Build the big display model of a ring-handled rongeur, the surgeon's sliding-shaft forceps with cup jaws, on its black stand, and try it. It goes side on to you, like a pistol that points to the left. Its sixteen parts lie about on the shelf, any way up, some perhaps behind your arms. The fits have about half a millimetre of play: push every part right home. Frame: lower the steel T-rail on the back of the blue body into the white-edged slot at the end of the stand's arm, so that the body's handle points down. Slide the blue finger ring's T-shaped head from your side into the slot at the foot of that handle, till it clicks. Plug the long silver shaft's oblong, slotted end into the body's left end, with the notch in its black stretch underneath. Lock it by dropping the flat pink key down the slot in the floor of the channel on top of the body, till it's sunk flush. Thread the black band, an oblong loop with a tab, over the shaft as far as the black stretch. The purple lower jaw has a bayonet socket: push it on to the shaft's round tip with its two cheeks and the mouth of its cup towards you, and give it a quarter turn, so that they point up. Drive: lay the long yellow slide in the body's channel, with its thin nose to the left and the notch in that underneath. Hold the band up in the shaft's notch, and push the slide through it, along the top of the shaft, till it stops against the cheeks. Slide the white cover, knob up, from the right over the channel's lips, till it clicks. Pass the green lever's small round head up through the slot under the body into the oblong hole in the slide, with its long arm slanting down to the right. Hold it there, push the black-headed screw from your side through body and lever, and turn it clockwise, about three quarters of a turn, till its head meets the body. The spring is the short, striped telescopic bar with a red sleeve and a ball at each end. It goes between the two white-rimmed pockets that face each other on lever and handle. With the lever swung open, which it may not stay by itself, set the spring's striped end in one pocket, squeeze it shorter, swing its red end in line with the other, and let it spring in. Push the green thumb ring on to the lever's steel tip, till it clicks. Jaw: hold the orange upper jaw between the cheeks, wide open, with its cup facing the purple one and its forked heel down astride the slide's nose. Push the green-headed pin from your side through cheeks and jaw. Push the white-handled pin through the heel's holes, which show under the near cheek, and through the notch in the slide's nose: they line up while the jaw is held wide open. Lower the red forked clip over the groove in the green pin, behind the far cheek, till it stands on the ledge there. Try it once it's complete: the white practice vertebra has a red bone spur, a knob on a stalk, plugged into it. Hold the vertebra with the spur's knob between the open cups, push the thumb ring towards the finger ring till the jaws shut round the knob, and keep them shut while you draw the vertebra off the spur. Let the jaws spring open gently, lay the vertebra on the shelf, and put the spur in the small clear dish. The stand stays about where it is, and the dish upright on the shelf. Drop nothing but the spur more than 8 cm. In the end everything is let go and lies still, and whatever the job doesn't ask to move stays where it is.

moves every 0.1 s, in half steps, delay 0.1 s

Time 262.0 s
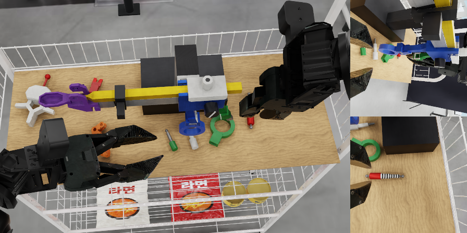C565 R538683336484598515599516499023e586598263 L492676317589534531533500406035e411622221

R506500503
R504500502
R504500500
hold
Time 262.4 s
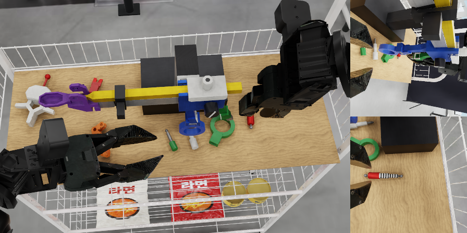C565 R539683336486598515599514499023e584597263 L492676317589534531533500406035e411622221

hold
hold
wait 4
R498520504
R495540508500498502500
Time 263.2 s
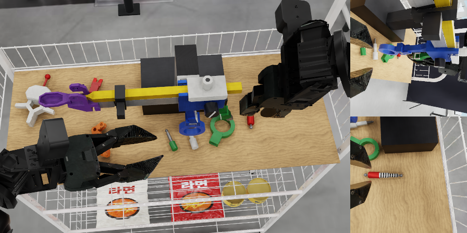C565 R539684336486598515599514499023e584597264 L492676317589534531533500406035e411622221

R493542505
R500534504
R500518504498500500490
R500506502498500500490
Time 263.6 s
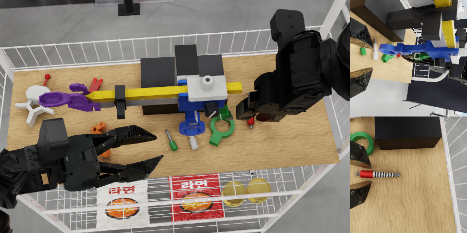C565 R538691337485598514599515500022e579597264 L492676317589534531533500406035e411622221

R498498500500500498492
R498500498
R496500500
hold
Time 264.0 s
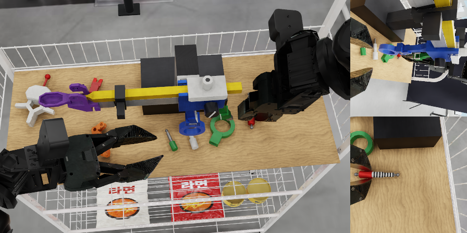C565 R538691337486598514599514500014e577597265 L492676317589534531533500406035e411622221

hold
R497500484496500500500
R497500470490500497500
R500502460488500497500
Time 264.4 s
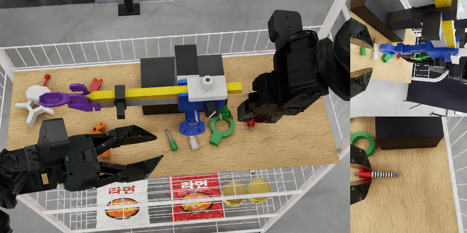C565 R538691336486598512599514500014e577597265 L492676317589534531533500406035e411622221

R499500462488500495500
R498502474492500497500
R498500480492502499500
R496502476492500499500
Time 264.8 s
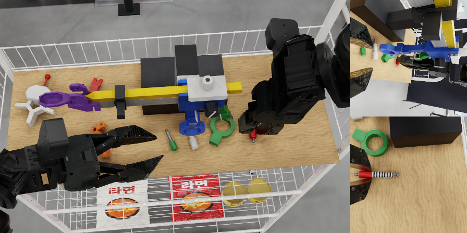C565 R538691330489599506599511499014e578598264 L492676317589534531533500406035e411622221

R498502476492500497500
R498502482
R497500486496500500500
R499500486496500500500
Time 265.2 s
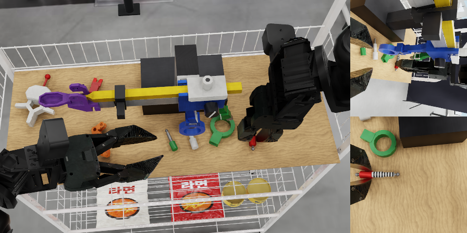C565 R538691325491600501600509498014e578600264 L492676317589534531533500406035e411622221

R501502484494502499500
R501502484494502499500
R501502484494500497500
R499502490496500500487
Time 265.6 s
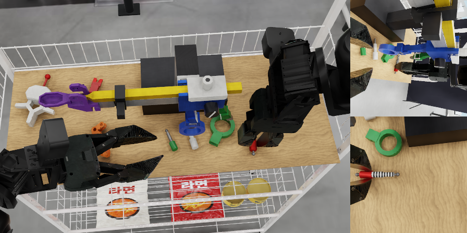C565 R538691323491600498600509497014e578600263 L492676317589534531533500406035e411622221

R498502496498500500487
R498502498500500500488
R498502498500500500488
R500502498500500500488
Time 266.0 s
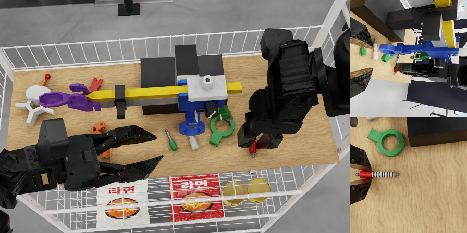C565 R538691322492600497600508498013e578600263 L492676317589534531533500406035e411622221

hold
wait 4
R502480498
R502458498
R499430486507506511490
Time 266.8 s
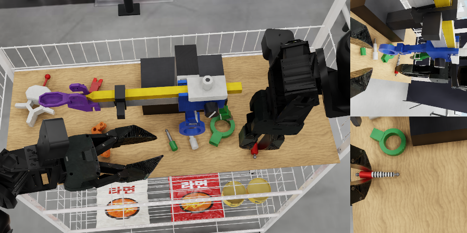C565 R539689321493600496600507497013e582602262 L492676317589534531533500406035e411622221

R499416470512510521490
R507418446518514528490
R499418438521514530490
R500422432519514530490e629494405
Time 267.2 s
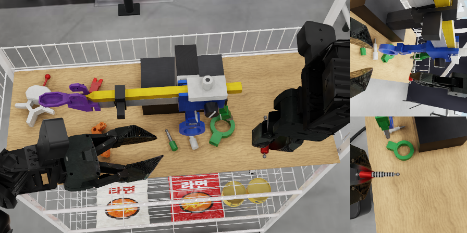C565 R540674314479598506597522489013e604606250 L492676317589534531533500406035e411622221

R498420434519514532490e617476406
R504420434519514530490
R502424432519514530490
R502426436519516530490
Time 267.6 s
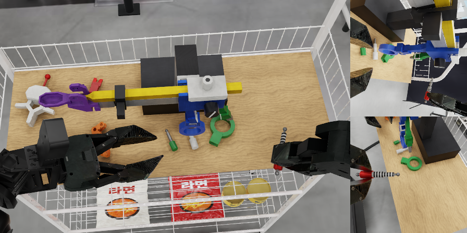C565 R542659302460589523588544482013e628602231 L492676317589534531533500406035e411622221

R499432438520516528490
R492446451520514528490
R483462460520514528490
R476482478518514528490
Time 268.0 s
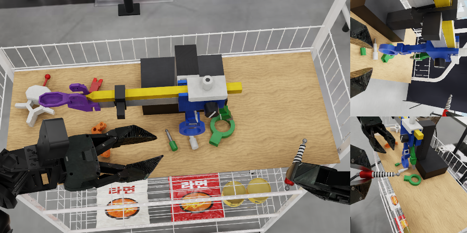C565 R541646293446574541573565479013e641587213 L492676317589534531533500406035e411622221

R467496487518514528490
R455516506518516528490
R446528515518516528490
R442536525516514527490
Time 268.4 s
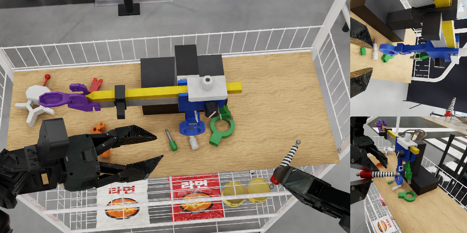C565 R535645294440555558557580483013e642587209 L492676317589534531533500406035e411622221

R449542532514514523490
R459536531512512519490e453606484
R457536530512512519490e445600481
R454534538514512521490
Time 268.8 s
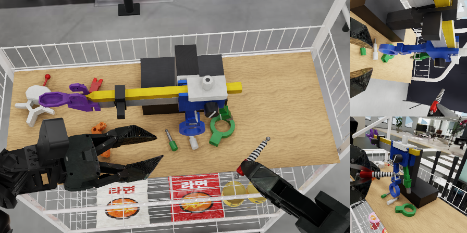C565 R525652300438538568542590488013e633609207 L492676317589534531533500406035e411622221

R459534533510510519490
R459536533513512517490
R454534538516514520490
R455534530513512517490
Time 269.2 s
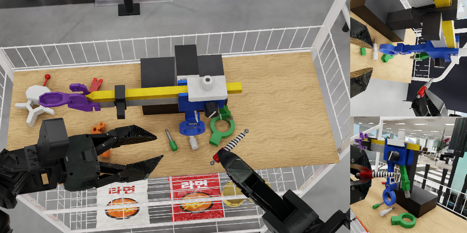C565 R517658306439524576531595494013e622624205 L492676317589534531533500406035e411622221

R465530533511510515490
R469522535511508513490
R473520532509508511490
R478512526507506509490
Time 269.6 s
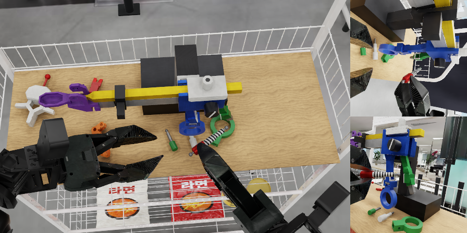C565 R509665312443510582518598500013e608635205 L492676317589534531533500406035e411622221

R482508519505504507490
R488502519506502505490e474512504
R492498519
R496494522
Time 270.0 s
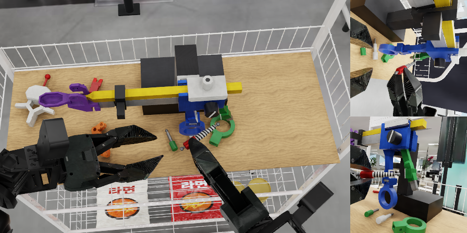C565 R506667316445505583514599503013e601638206 L492676317589534531533500406035e411622221

R496494522
R494492522
R496494520502502502490
R497492516
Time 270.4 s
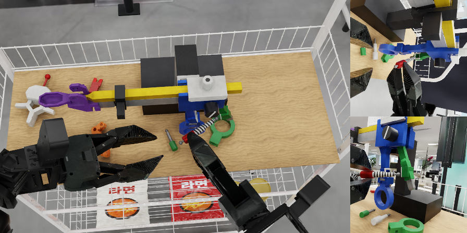C565 R505668319445505583514599503013e599639208 L492676317589534531533500406035e411622221

R497492510
R497492508
R497492506
R497492506
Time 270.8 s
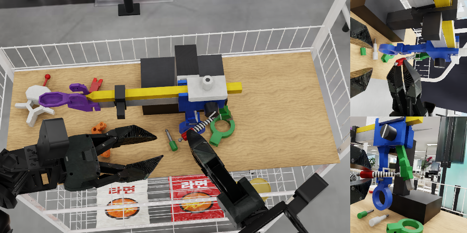C565 R505668320445505584514599503013e598639208 L492676317589534531533500406035e411622221

R499492506
R500494504
R500496502
hold
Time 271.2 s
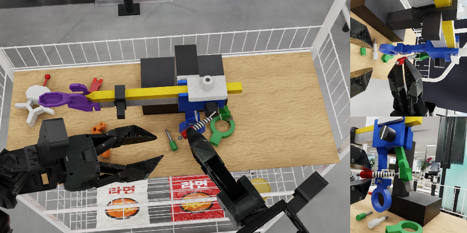C565 R505667320445504584513599504013e598639208 L492676317589534531533500406035e411622221

hold
R510496501504498500490
R520494502506498501490
R524500506504504498490
R518502506502510496490
R512502505503514492490
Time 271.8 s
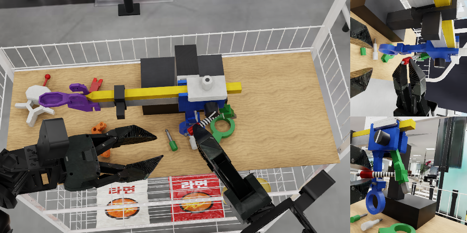C565 R508665321447501585514599507013e599639208 L492676317589534531533500406035e411622221

R508500505503516492490
R508500505505518492490
R508500505505518492490
R508502503503512492490
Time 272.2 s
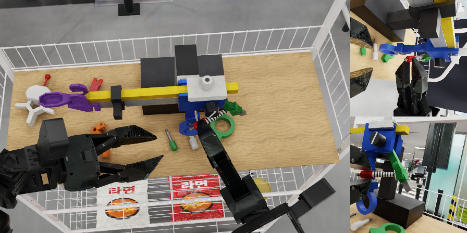C565 R510665323458501591520598508013e595641207 L492676317589534531533500406035e411622221

R510500501501508492490
R514498503501506492490
R508498503
hold
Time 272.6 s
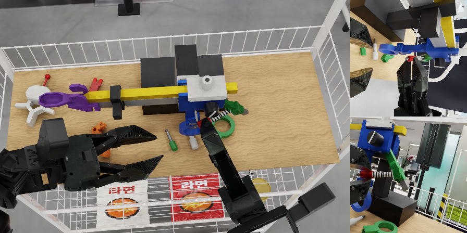C565 R512665324463502593525597508013e593642206 L492676317589534531533500406035e411622221

hold
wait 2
R510494503
R518492506504500498490
R518492506
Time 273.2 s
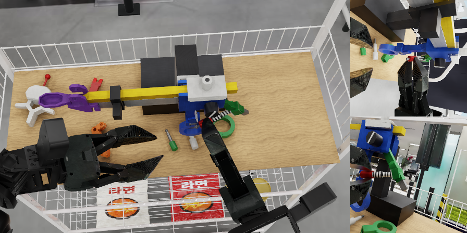C565 R513665324463502593526596508013e593642206 L492676317589534531533500406035e411622221

R513494507504506500490
R509496509506512501490
R503498508506516501490
R499498506506518501490
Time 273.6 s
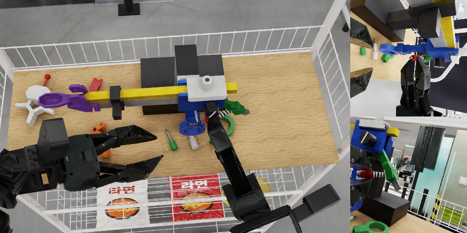C565 R516664326468499595527596509013e591642206 L492676317589534531533500406035e411622221

R497500506506518501490
R495500506506518501490
R497500506506518501490
R497500506506518503490
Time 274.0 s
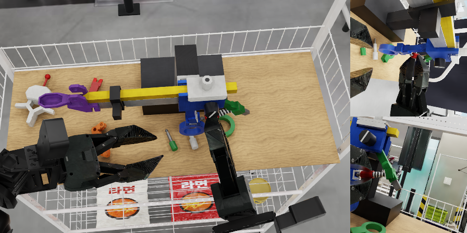C565 R516664327479496598528596510013e581645205 L492676317589534531533500406035e411622221

R497498506506516501490
R499498508506516501490e458498522
R501498506504510500490e478496520
R496500502
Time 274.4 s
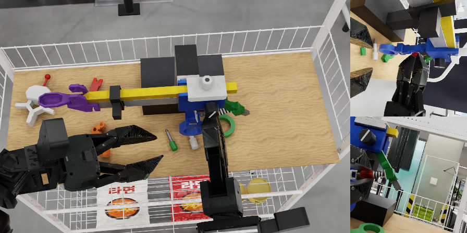C565 R516664328492492599528596510013e571645207 L492676317589534531533500406035e411622221

hold
hold
R496500500
R490502499
R486502499
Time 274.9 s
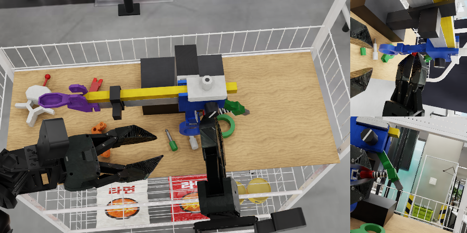C565 R515664328492492599528596510013e569645208 L492676317589534531533500406035e411622221

R488502499e496496518
R492500499e502496518
R494500499
hold
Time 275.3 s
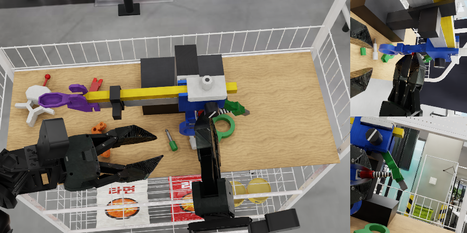C565 R513665328493492599528596510013e568645210 L492676317589534531533500406035e411622221

hold
hold
R498498500500500500514
R498500500500500500510
R500500500500500500508
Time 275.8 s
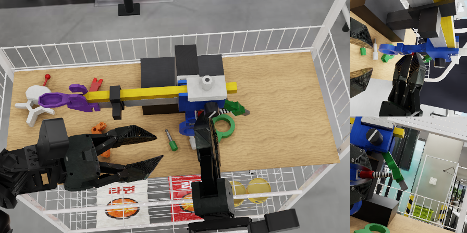C565 R513664328493492599528595510017e568644210 L492676317589534531533500406035e411622221

hold
hold
hold
hold
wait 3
